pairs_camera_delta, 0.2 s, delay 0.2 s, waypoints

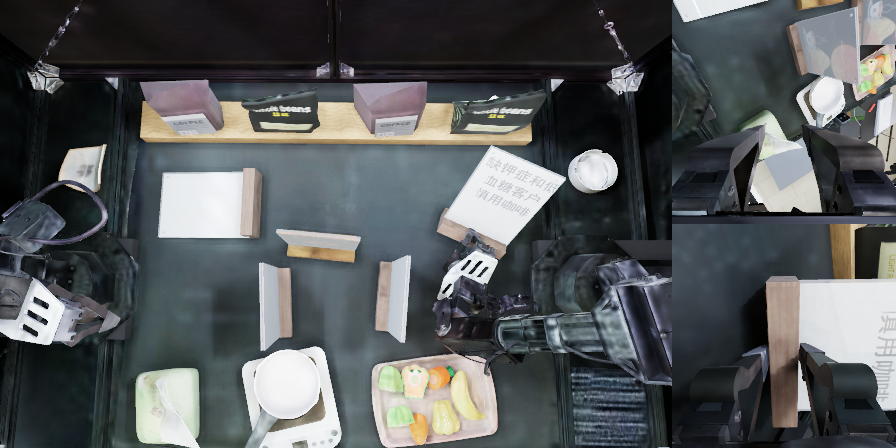R 250 29 830, 32 -66 68, 26 -63 -73, 23. L -302 117 568, 41 23 88, 87 20 -46, 33. Camera 865, 0 -14 -99

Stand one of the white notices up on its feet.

R: position x=+0 y=+14 z=+12 rotation rx=+0.8 ry=+2.0 rz=-1.7 grip=-3 | L: position x=-1 y=+0 z=+0 rotation rx=+0.1 ry=+0.0 rz=+0.0 grip=+1
